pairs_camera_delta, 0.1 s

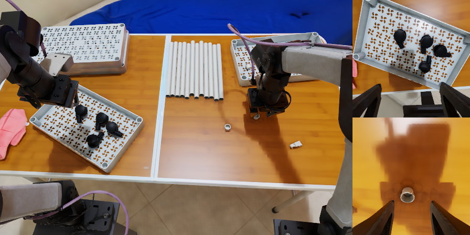R 260 -12 767, 5 53 85, 100 -3 -4, 44. L -293 -44 632, 3 30 95, 99 15 -7, 70. Camera 704, -5 -50 -87

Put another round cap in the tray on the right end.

R: position x=-4 y=+2 z=+5 rotation rx=+1.5 ry=+0.4 rz=+0.3 grip=+1 | L: position x=+0 y=+0 z=+0 rotation rx=+0.0 ry=+0.1 rz=+0.0 grip=+1
